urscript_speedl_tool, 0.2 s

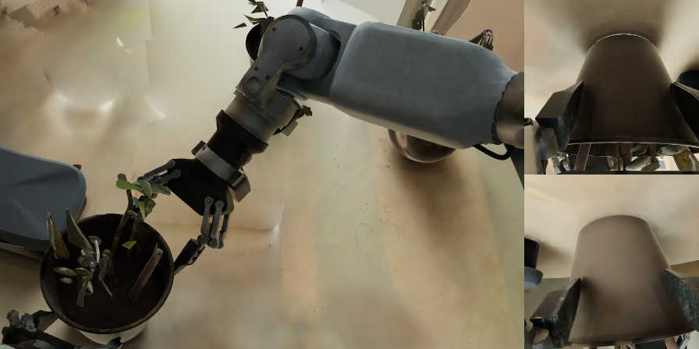R -42 773 400, -55 57 -61, 75 0 -66, 72. L -100 773 305, 21 77 60, -94 -1 35, 73. Camera 845, 10 82 56, 99 -12 0

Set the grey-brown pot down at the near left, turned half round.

speedl(in_tool([0.043, -0.027, -0.048, 0.10, 0.10, 0.05]), a=5) # right
rq_move(52) # right
speedl(in_tool([0.038, 0.017, 0.002, 0.01, 0.10, -0.07]), a=5) # left
rq_move(51) # left
